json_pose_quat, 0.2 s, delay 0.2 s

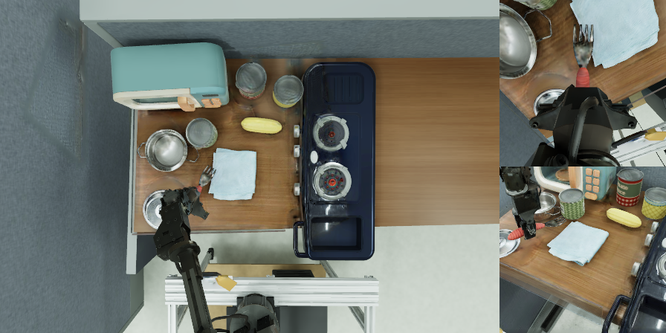R 261 134 53, -2 1 -100, -54 -84 0, 22. Camera 348 -10 748, -2 2 -100, -2 -100 -2
{"arm": {"position": [0.261, 0.134, 0.053], "rotation": [0.002, -0.960, 0.281, 0.011], "gripper": 0.022}}

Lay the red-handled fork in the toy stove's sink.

{"arm": {"position": [0.248, 0.072, 0.077], "rotation": [0.016, -0.924, 0.380, 0.024], "gripper": 0.011}}
